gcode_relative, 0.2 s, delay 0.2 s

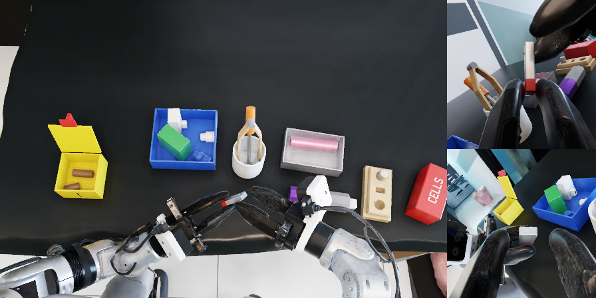R 259 -62 136, 33 93 -17, 75 -37 -55, 32. L 253 -23 106, 66 -73 20, -62 -67 -41, 8. Camera 91 -61 740, 37 9 -92, 24 -97 0

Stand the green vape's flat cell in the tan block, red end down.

T1 G91 G1 X0.0 Y-0.8 Z0.0 A0.3 B0.0 C0.1 S4.2
T2 G91 G1 X0.0 Y0.0 Z0.0 A0.0 B0.0 C0.0 S0.0
